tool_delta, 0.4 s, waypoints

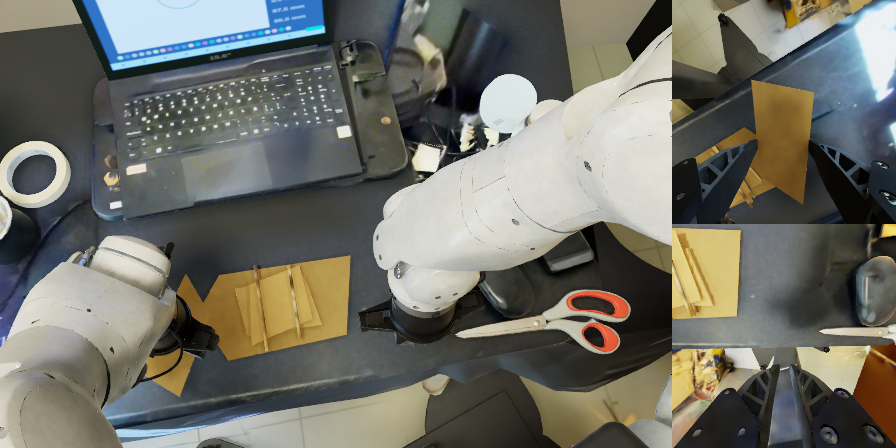R 103 863 138, 4 98 -21, 98 0 18, 15. L -211 901 157, -1 100 1, -94 -2 34, 58. Camera 965, 0 94 33, 100 0 0

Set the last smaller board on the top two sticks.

R500500500500500500501 L450446497500499564489
